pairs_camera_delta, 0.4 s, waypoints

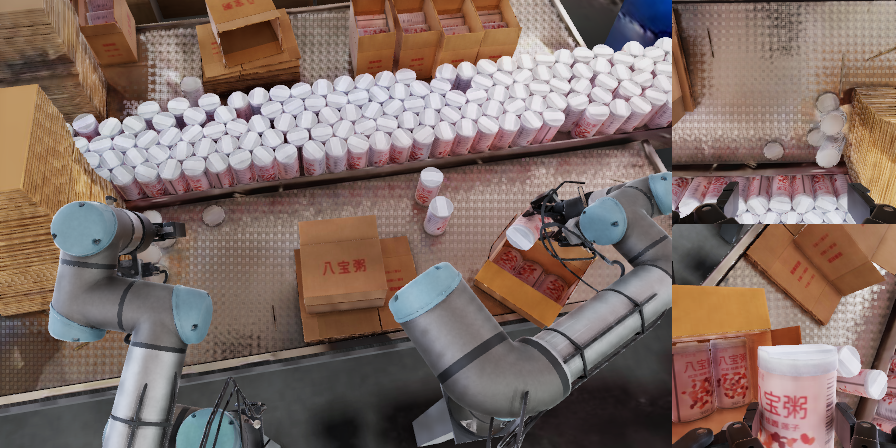R 468 3 1126, -39 19 90, -59 -80 -9, 63. L -365 23 955, -7 6 100, -99 12 -7, 87. Camera 1254, 0 -48 -88

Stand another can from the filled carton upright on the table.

R: position x=-18 y=-104 z=+49 rotation rx=-24.3 ry=-15.2 rz=+19.4 grip=-40
